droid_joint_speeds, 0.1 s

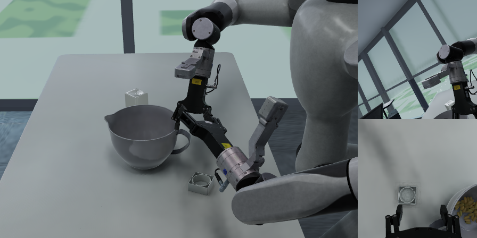R joints 71 47 -74 -119 90 68 -12, 354 -17 174, 19 45 -87, 91 -40 -1, 68. L joints -63 85 99 -111 -43 -55 -10, 355 155 308, 40 -89 22, -77 -46 -44, 68. Camera 437 1034 806, -4 -87 -50, -100 5 0

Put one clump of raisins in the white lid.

[0.57, 0.50, -0.61, 0.41, -1.27, -0.63, 1.69, 0.00, 0.00, 0.00, 0.00, 0.00, 0.00, 0.00, 0.00, 0.00]
